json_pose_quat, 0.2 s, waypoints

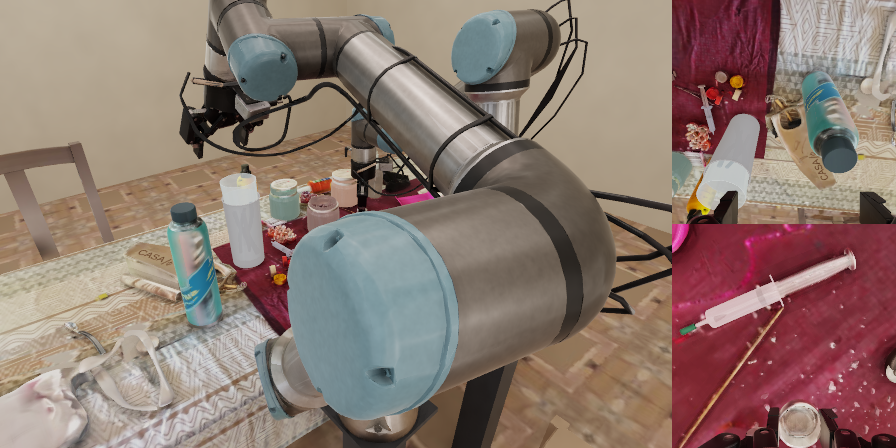R 495 -183 72, 0 0 -100, -70 71 0, 32. L 371 314 425, 47 -1 -88, -3 100 -2, 87. Camera -324 626 688, 66 -56 -50, -65 -76 0
{"right": {"position": [0.495, -0.183, 0.072], "rotation": [0.001, 0.379, -0.925, 0.001], "gripper": 0.032}, "left": {"position": [0.371, 0.314, 0.425], "rotation": [0.243, -0.017, 0.970, -0.007], "gripper": 0.087}}

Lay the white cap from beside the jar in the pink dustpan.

{"right": {"position": [0.469, -0.238, 0.111], "rotation": [0.003, 0.410, -0.912, -0.003], "gripper": 0.000}, "left": {"gripper": 0.088}}
